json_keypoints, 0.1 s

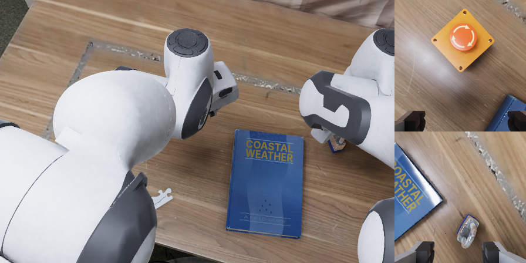R 608 -182 127, 0 4 -100, 84 -55 -2, 45. L 530 130 129, 2 -2 -100, 63 -78 3, 78. Camera 71 8 1038, 43 11 -90, 24 -97 0
{"right": {"points": [608.1, -187.0, 246.9, 581.4, -164.5, 127.6, 635.6, -200.0, 126.4]}, "left": {"points": [528.1, 132.2, 249.0, 561.3, 91.9, 130.4, 499.5, 167.9, 127.8]}}

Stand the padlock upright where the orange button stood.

{"right": {"points": [608.9, -201.4, 242.9, 595.3, -171.6, 123.0, 633.0, -224.2, 123.1]}, "left": {"points": [567.9, 160.2, 245.6, 579.2, 112.3, 125.7, 555.8, 207.5, 125.5]}}
